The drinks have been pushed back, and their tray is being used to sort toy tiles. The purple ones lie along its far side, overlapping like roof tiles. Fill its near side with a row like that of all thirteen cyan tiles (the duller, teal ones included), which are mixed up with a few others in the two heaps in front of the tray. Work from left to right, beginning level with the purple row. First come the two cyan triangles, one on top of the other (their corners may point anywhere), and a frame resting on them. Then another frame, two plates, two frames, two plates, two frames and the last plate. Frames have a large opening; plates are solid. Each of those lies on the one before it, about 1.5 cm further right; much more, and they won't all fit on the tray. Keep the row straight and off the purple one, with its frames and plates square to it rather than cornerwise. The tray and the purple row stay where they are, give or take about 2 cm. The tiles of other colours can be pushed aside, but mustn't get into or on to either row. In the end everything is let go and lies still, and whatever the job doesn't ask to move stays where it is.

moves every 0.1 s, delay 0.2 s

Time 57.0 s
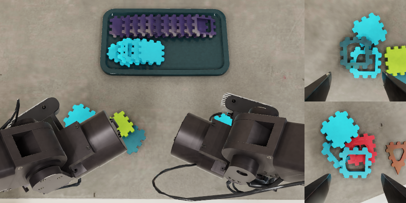C568 R535663295521595524593488466065 L468671293492594533581487557065

L504521506497501497500
L506517502499501497500
L506511500
L505508499
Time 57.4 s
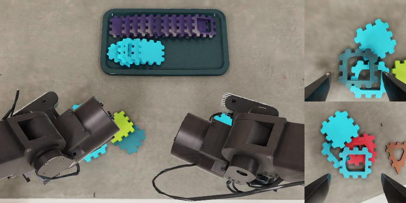C568 R535663295521595524593488466065 L466679297493595530580488558065

L504505499
L502503498
L502503498
L502503498
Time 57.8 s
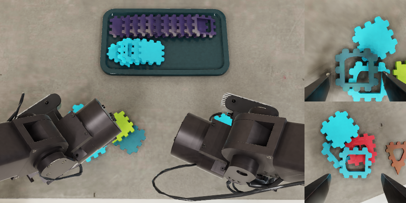C568 R535663295521595524593488466065 L467681298493595531580487558065

L502503499499500499476
L502503498499500499476
L502502498499500499487
L502501498499500499491
L502496498499500499491
